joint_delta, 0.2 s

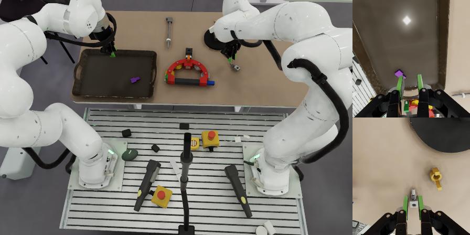R joints 16 9 7 -122 -6 120 -15, 476 -228 50, -15 -15 -98, 70 -72 0, 22. L joints -39 -26 29 -143 9 121 -100, 415 337 151, 0 -9 -100, 100 -6 0, 29. Camera -313 9 1073, 41 2 -91, 4 -100 -1

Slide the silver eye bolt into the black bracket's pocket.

R498501498500506501499501 L500500500500500500500501
